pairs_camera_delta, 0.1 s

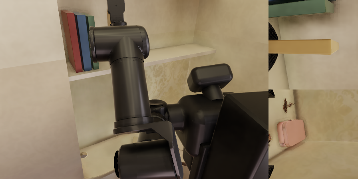R 487 230 1091, -27 -19 94, 96 -11 25, 105. L -85 -197 706, -20 -28 94, 98 -10 18, 18. Camera 914, 0 -88 -48

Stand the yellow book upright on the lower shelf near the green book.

L: position x=-5 y=-5 z=+11 rotation rx=+0.3 ry=-2.1 rz=-1.1 grip=-18
